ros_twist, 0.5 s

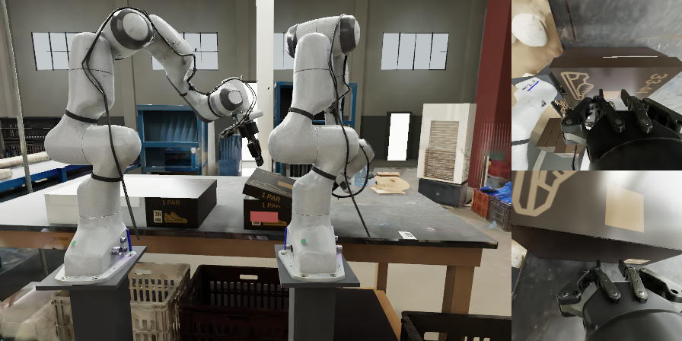R 363 -351 61, 28 63 -72, 96 -14 25, 44. L 374 -168 232, -5 -33 -94, 99 -16 1, 44. Camera -883 -130 437, 98 -2 -19, -2 -100 0

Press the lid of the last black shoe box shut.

right_twist: {linear: {x: 0.000, y: -0.001, z: 0.001}, angular: {x: 0.00, y: 0.00, z: 0.00}}
right_gripper: {position: 0.044}
left_twist: {linear: {x: 0.001, y: -0.002, z: -0.099}, angular: {x: 0.00, y: 0.01, z: 0.00}}
left_gripper: {position: 0.044}
